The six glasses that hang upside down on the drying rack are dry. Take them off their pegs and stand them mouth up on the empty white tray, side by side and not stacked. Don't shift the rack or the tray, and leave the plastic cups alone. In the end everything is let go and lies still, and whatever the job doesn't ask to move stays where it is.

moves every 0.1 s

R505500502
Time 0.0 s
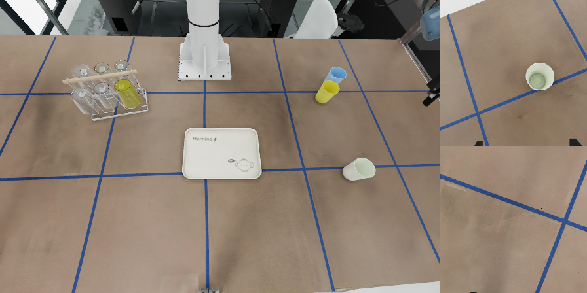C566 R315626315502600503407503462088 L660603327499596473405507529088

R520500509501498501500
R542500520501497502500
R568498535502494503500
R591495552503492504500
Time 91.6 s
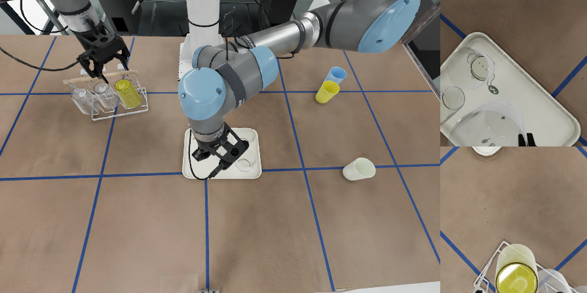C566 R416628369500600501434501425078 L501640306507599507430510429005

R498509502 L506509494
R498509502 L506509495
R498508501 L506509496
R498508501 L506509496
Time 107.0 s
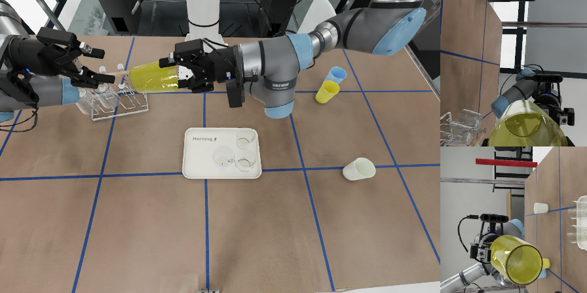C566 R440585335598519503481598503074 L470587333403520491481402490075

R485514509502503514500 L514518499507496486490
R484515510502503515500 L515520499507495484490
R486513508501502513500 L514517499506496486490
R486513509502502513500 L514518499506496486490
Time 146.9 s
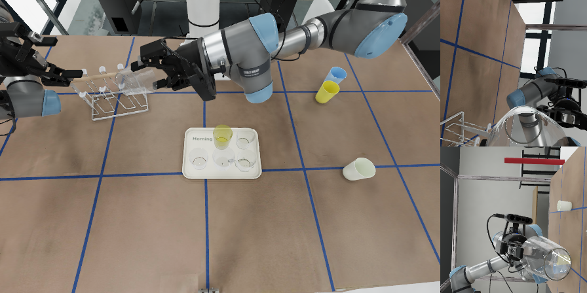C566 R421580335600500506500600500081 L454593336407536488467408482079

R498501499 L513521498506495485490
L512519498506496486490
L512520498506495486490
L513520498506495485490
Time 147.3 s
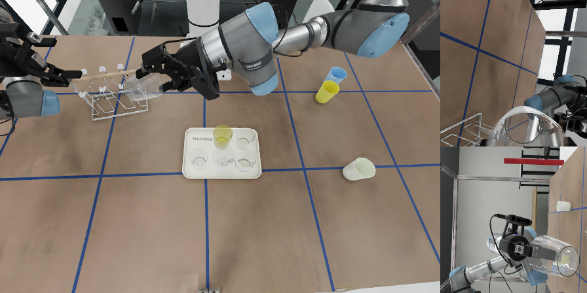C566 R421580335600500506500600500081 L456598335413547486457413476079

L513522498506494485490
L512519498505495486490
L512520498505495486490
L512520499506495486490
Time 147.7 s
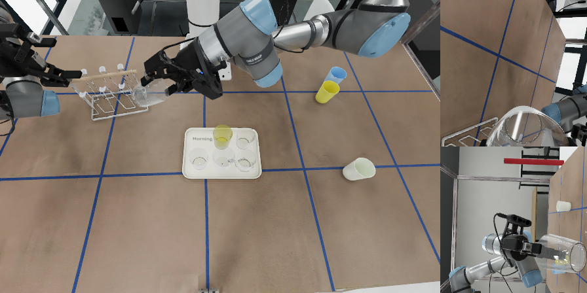C566 R421580335600500506500600500081 L459602335420558485448420470079

L513522499506495485490
L512519500505495487490
L512520500505495486490
L512520500505495485490
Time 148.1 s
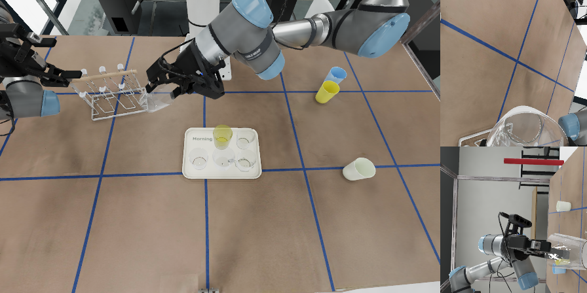C566 R421580335600500506500600500081 L462607335428568485441428464079

L513522499506494484490
L510518499505495487490
L510517499505495487490
L510518499505495486490
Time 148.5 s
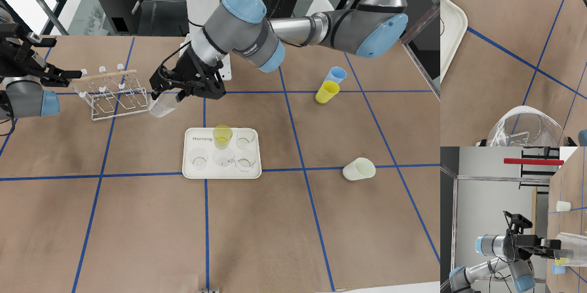C566 R421580335600500506500600500081 L465612334437576485434438458079

L511519499505494485490
L510517500505495487490
L510517500505495486490
L510518500505494486490
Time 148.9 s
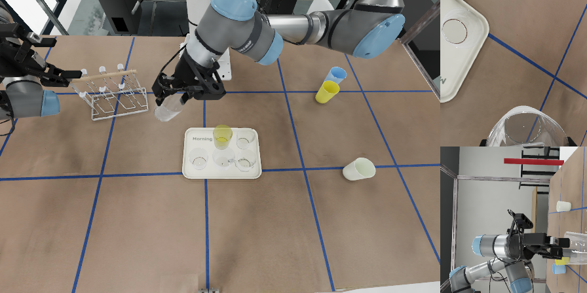C566 R421580335600500506500600500081 L467617334447584486430448452079

L511519500505494485490
L510516500504495487490
L510517500504494486490
L511519499505494486490
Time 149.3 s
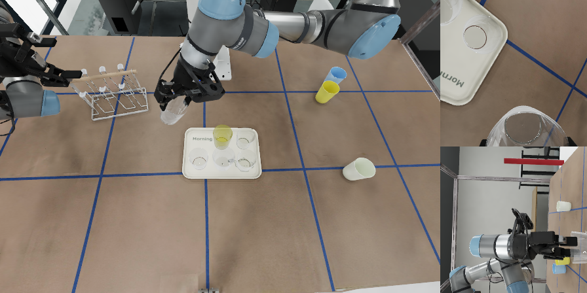C566 R421580335600500506500600500081 L470621334458590487427458447079

L512520499505493485490
L510518499505494486490
L510518499504494486490
L511519499504494485490
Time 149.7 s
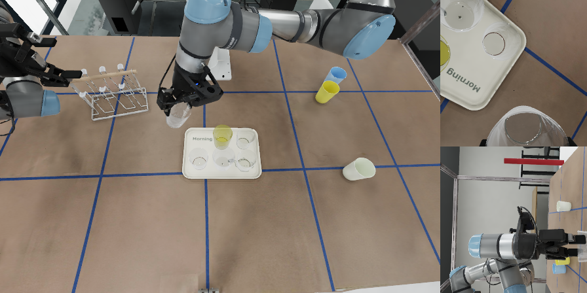C566 R421580335600500506500600500081 L472626334470595489425469441079

L511520499505493484490
L510518499504494486490
L511518499504494486490
L511518500504493486490
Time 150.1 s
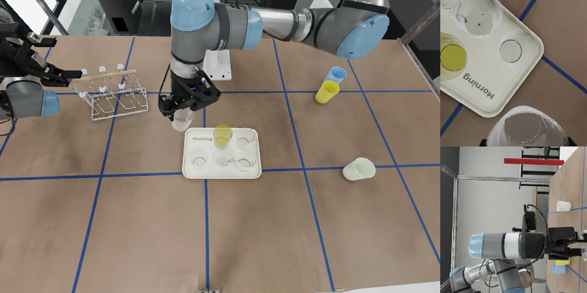C566 R421580335600500506500600500081 L475630334482598491425481436079

L512520500504493485490
L510517500504493486490
L510518499503494487490
L510518499503494488490
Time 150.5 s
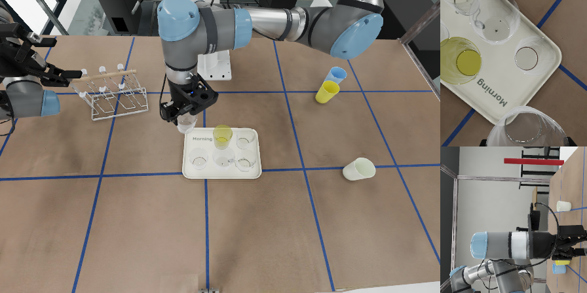C566 R421580335600500506500600500081 L477635333494600494427492432079

L511519499502494488490
L510517499502495490490
L510518499501496493490
L510518499501498496490
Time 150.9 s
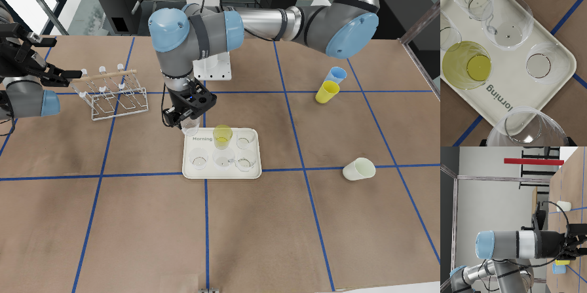C566 R421580335600500506500600500081 L480639333503600496430499429079

L510519499
L509517499
L511520499
L512521499
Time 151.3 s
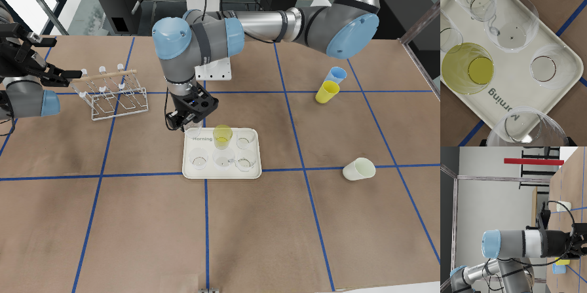C566 R421580335600500506500600500081 L482643333504600496430500428079

L512522499
L511520499
L511520499
L510521500
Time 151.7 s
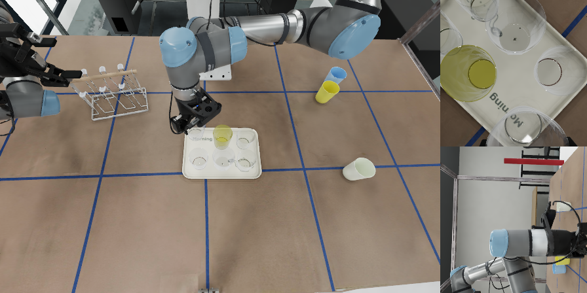C566 R421580335600500506500600500081 L484647333504600496430500428079

L510521500
L509520500
L508520499
L507519499
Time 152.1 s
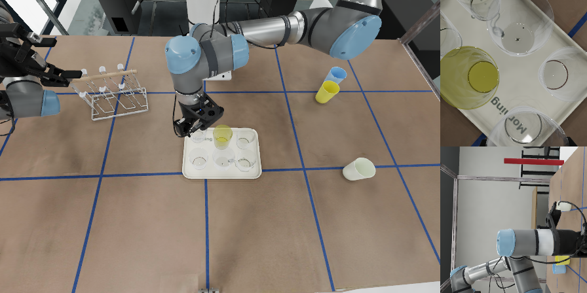C566 R421580335600500506500600500081 L486652333504600496430500428079

L506518499
L505516500
L504515500
L504514500
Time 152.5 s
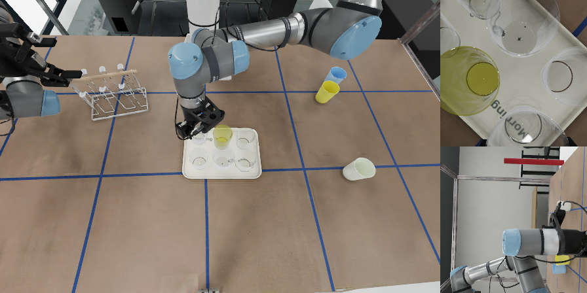C566 R421580335600500506500600500081 L487655332504600496430500428079

L504512500
L503511500
L503510500
L502510500
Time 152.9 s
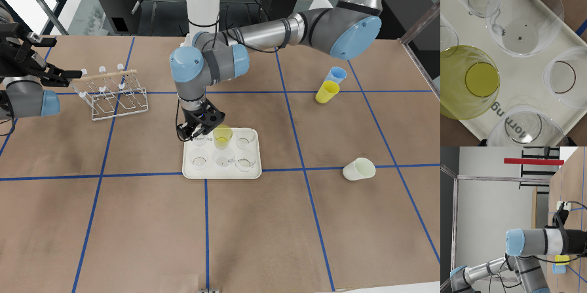C566 R421580335600500506500600500081 L487657332504600496430500428079

L502509500
L502509500
L502508500
L502508501
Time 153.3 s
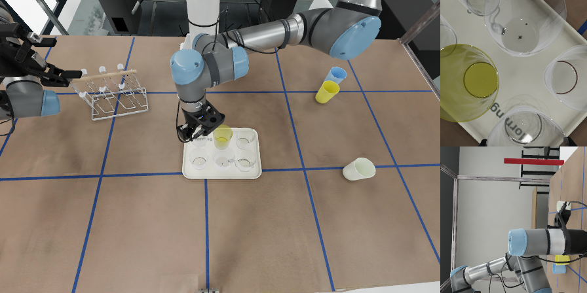C566 R421580335600500506500600500081 L487659332504600496430500428079

L502507501
L502507501
L502506500
L502506500
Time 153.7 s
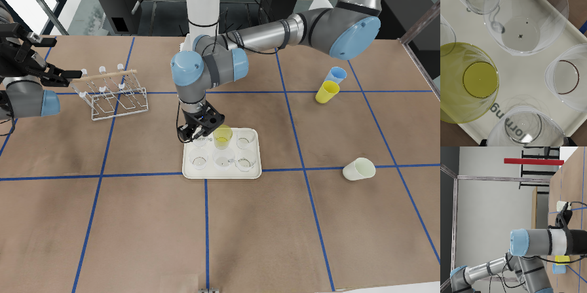C566 R421580335600500506500600500081 L487660332504600496430500428079

L502506500
L502506500
L502506500
L502507500
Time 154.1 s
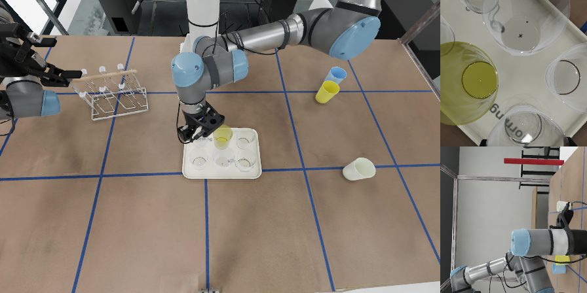C566 R421580335600500506500600500081 L487661332504600496430500428079

L502507500
L502506500
L502505500
L502504501
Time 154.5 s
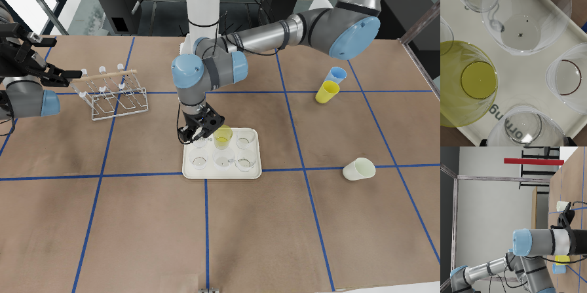C566 R421580335600500506500600500081 L487662332504600496430500428079

L502503501
L502502501
L502502500
hold
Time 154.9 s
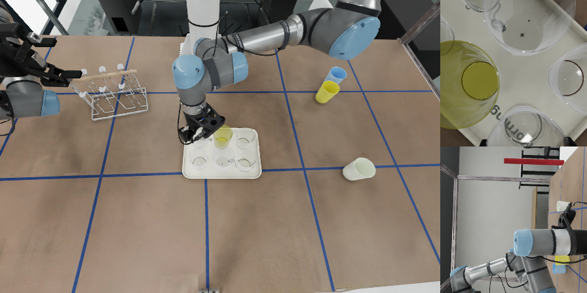C566 R421580335600500506500600500081 L488663333504600496430500428079

hold
hold
hold
hold
L500499500500500500514
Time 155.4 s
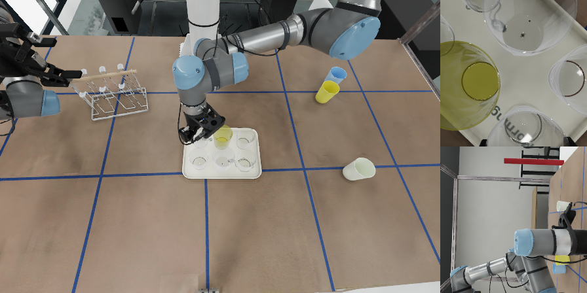C566 R421580335600500506500600500081 L488663333504600496430500428079

L500498500500500500509
L500498500500500500509
L500497500500500500509
L499493500500500500509
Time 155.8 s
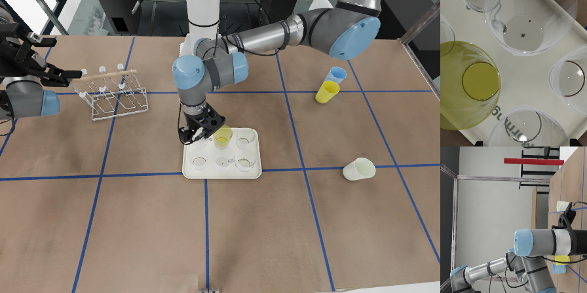C566 R421580335600500506500600500081 L488663333504600496430500428088

L499490500
L499475499
L499462499
L499441499
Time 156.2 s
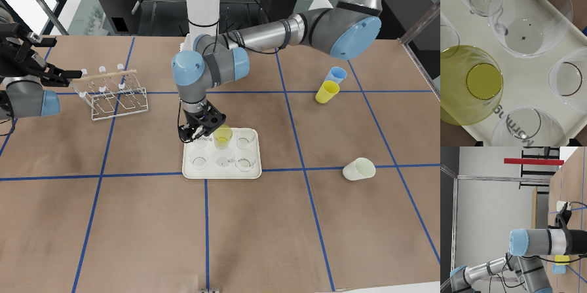C566 R421580335600500506500600500081 L488658333504600496430500428088

L498424499
L498412500
L498429500
L499425500
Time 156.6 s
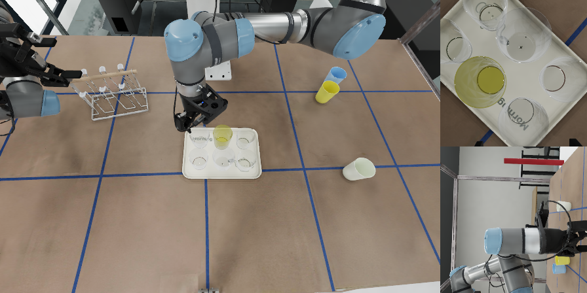C566 R421580335600500506500600500081 L488640333504600496430500428088

L499429500
L499427500
L499444500
L499461500
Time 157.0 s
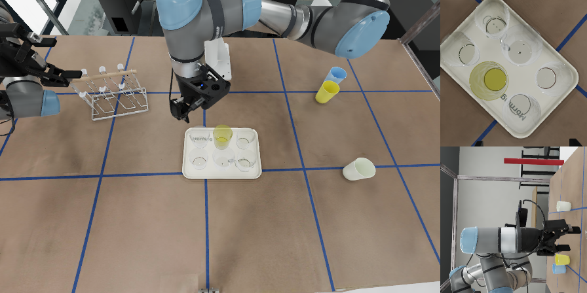C566 R421580335600500506500600500081 L488625333504600496430500428088

L498477500
L498487500
L498493499
L498496499
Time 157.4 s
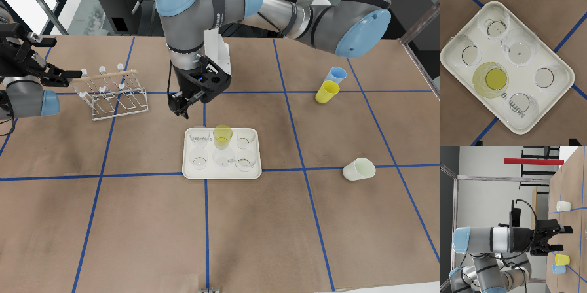C566 R421580335600500506500600500081 L488621333504600496430500428088

L499498499
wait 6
L501502500
L501502501
L501502501
L501502501
hold
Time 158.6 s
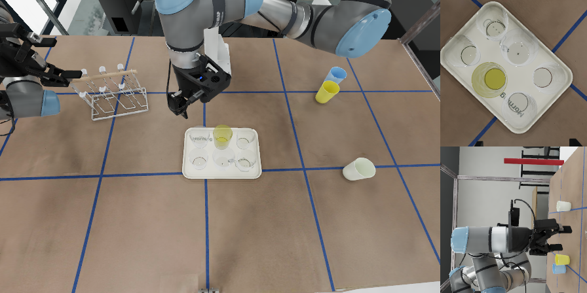C566 R421580335600500506500600500081 L488620332504600496430500428088

hold
hold
hold
hold
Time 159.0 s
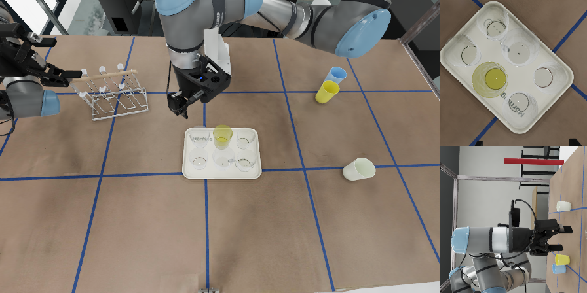C566 R421580335600500506500600500081 L488620333504600496430500428088

hold
hold
hold
hold
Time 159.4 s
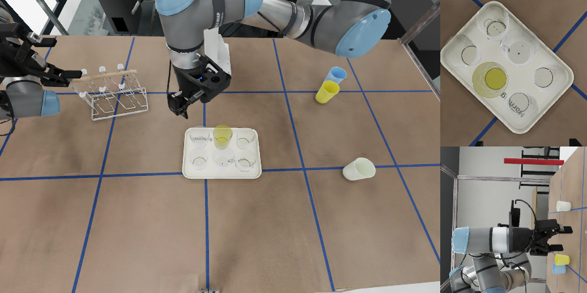C566 R421580335600500506500600500081 L488620333504600496430500428088

hold
hold
hold
hold
